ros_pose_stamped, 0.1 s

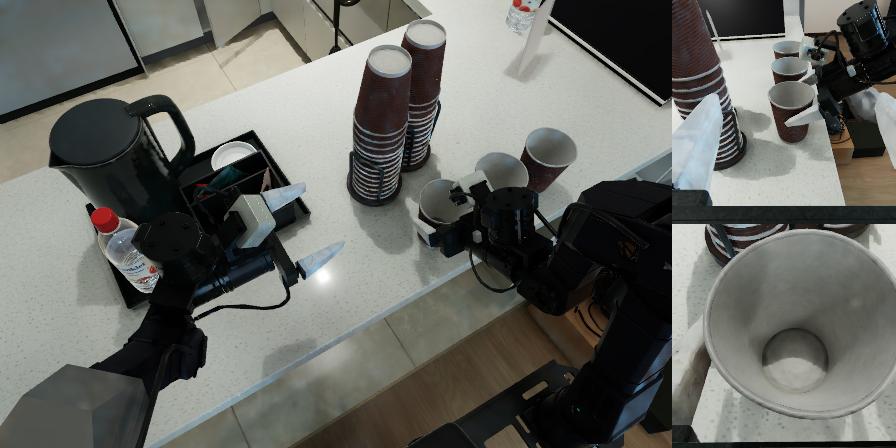R 347 -330 87, 85 -3 -53, -3 -100 1, 96. L 345 -96 254, 3 -100 0, -100 -3 -7, 85. Camera 81 18 736, 44 -24 -87, -47 -88 0
right_pose: {position: {x: 0.3474, y: -0.3303, z: 0.0872}, orientation: {x: 0.873, y: -0.012, z: 0.487, w: 0.010}}
right_gripper: {position: 0.0964}
left_pose: {position: {x: 0.3445, y: -0.0956, z: 0.2536}, orientation: {x: 0.493, y: -0.509, z: 0.524, w: 0.474}}
left_gripper: {position: 0.0845}

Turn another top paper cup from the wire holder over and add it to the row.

right_pose: {position: {x: 0.3363, y: -0.3298, z: 0.0974}, orientation: {x: 0.874, y: -0.012, z: 0.486, w: 0.010}}
right_gripper: {position: 0.0982}
left_pose: {position: {x: 0.3446, y: -0.0956, z: 0.2536}, orientation: {x: 0.493, y: -0.508, z: 0.524, w: 0.474}}
left_gripper: {position: 0.0869}
